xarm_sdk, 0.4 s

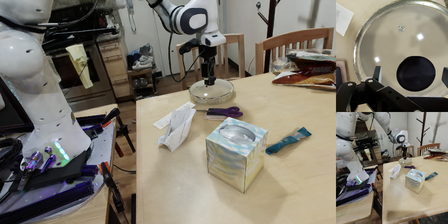R 582 234 75, 0 -1 -100, 53 85 -1, 88. Camera 316 -590 478, 5 85 -53, 97 -17 -17
arm.set_servo_cartesian([581.8, 233.8, 75.3, -179.5, 0.2, 147.9])
arm.set_gripper_position(850)

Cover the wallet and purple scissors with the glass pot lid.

arm.set_servo_cartesian([585.6, 237.7, 69.3, -180.3, 0.2, 147.9])
arm.set_gripper_position(848)
